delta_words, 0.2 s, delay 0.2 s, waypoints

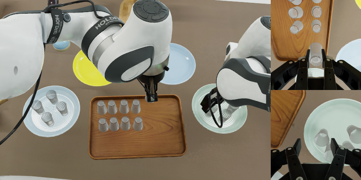R 256 765 375, -15 99 -7, 81 16 56, 62. L 62 724 393, 7 100 2, -6 -2 100, 27. Camera 850, 2 87 49, 100 -2 0

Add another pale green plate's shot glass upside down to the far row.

R right 10 down 2 away 2 tipaway 2 tipright 2 close 1 L right 6 down 15 away 3 tipnear 1 cw 1 tipleft 3 close 27
